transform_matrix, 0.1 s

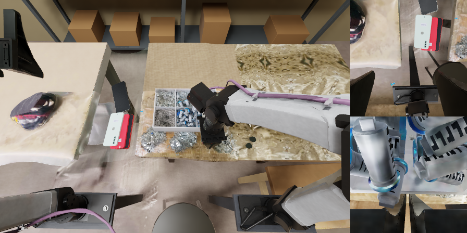R 203 -118 14, 2 -1 -100, 6 -100 1, 4. L 279 339 317, 47 -1 -88, -2 -100 0, 87. Camera 50 -3 571, 43 1 -90, 1 -100 -1
right matrix: 0.998 0.065 0.019 0.203 0.065 -0.998 -0.013 -0.118 0.018 0.014 -1.000 0.014; gripper: 0.004
left matrix: 0.880 -0.022 0.474 0.279 -0.017 -1.000 -0.015 0.339 0.474 0.005 -0.881 0.317; gripper: 0.087

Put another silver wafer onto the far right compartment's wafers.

right matrix: 0.997 0.071 0.028 0.203 0.072 -0.997 -0.008 -0.118 0.027 0.010 -1.000 0.041; gripper: 0.000
left matrix: 0.880 -0.022 0.474 0.279 -0.017 -1.000 -0.015 0.339 0.474 0.005 -0.880 0.317
